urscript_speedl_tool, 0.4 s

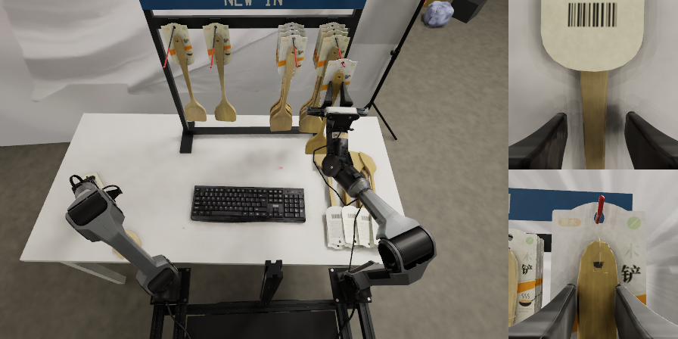R 231 541 589, 4 -38 92, 100 -1 -5, 27. L -578 992 424, -24 96 16, 77 9 63, 45. Camera 1016, 0 86 51, 100 0 0

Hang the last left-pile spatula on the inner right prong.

speedl(in_tool([-0.013, -0.001, 0.030, 0.03, 0.01, 0.01]), a=5) # right
rq_move(255) # right
speedl(in_tool([0.002, 0.000, 0.000, 0.00, 0.00, 0.00]), a=5) # left
rq_move(255) # left
